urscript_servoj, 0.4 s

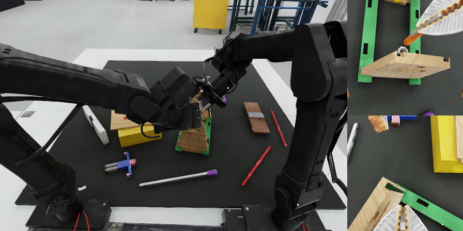R joints 21 105 83 -67 -45 -91, 280 -58 171, -23 67 -71, 94 34 2, 2. L joints -66 80 55 -25 -25 -57, 215 -19 179, 61 -35 -71, -13 -93 35, 90. Camera -208 -4 563, 76 3 -65, 4 -100 0
servoj([0.3651, 1.8366, 1.4474, -1.1696, -0.7805, -1.5833]) # right
rq_move(249) # right
servoj([-1.1559, 1.3976, 0.9573, -0.4388, -0.4326, -0.9967]) # left
rq_move(2) # left

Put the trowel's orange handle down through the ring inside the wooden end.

servoj([0.3509, 1.8495, 1.3983, -1.1325, -0.7823, -1.6034]) # right
rq_move(255) # right
servoj([-1.1529, 1.3977, 0.9584, -0.4302, -0.4258, -0.9972]) # left
rq_move(0) # left
